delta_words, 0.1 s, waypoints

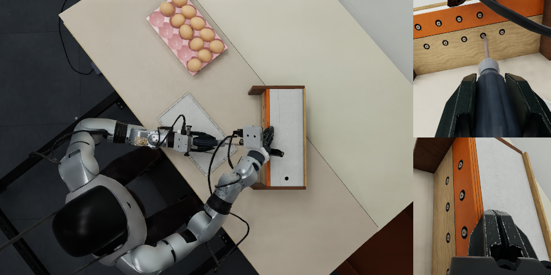R 183 1091 63, 46 50 73, 82 -56 -13, 0. L 15 1150 27, 100 4 -8, -9 16 -98, 26. Camera 1221, 0 100 4, 100 0 0

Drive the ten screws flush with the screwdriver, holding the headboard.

R left 1 up 6 near 11 tipnear 1 tipleft 2 L near 28 tipnear 10 cw 2 tipleft 1 close 26
